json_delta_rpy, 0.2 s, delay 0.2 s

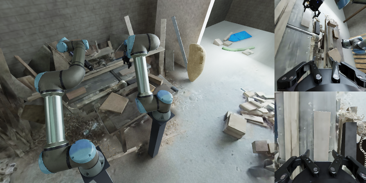R 719 -461 88, 16 0 -99, -99 1 -16, 87. L 677 -41 253, -49 -38 -78, -85 0 53, 56. Camera -386 248 972, 56 -44 -71, -62 -79 0

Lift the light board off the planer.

{"right": {"position": {"x": 1.3, "y": 1.9, "z": -20.1}, "rotation": {"roll": 0.0, "pitch": 0.0, "yaw": -0.9}}}
